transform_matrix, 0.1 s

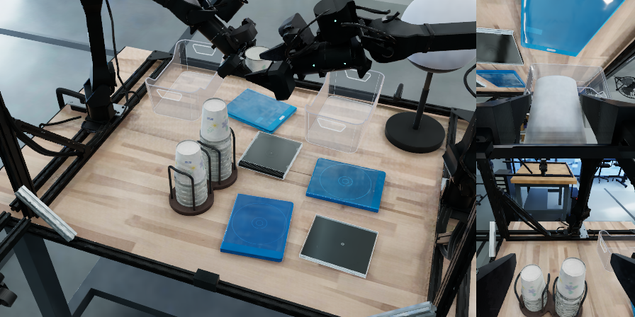R -117 -18 360, 1 94 -35, 100 -1 0, 79. L 195 85 142, 2 -77 -64, 100 4 0, 62. Camera -977 -293 917, 70 26 -66, 34 -94 0
right matrix: 0.005 1.000 0.008 -0.117 0.345 -0.010 0.938 -0.018 0.938 -0.002 -0.345 0.360; gripper: 0.079
left matrix: -0.025 0.999 0.025 0.195 0.642 0.035 -0.766 0.085 -0.766 -0.003 -0.642 0.142; gripper: 0.062

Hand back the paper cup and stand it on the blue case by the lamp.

right matrix: 0.006 1.000 0.006 -0.117 0.345 -0.008 0.938 -0.018 0.938 -0.003 -0.345 0.360; gripper: 0.080
left matrix: -0.038 0.999 0.031 0.208 0.644 0.048 -0.763 0.088 -0.764 -0.009 -0.645 0.106; gripper: 0.061
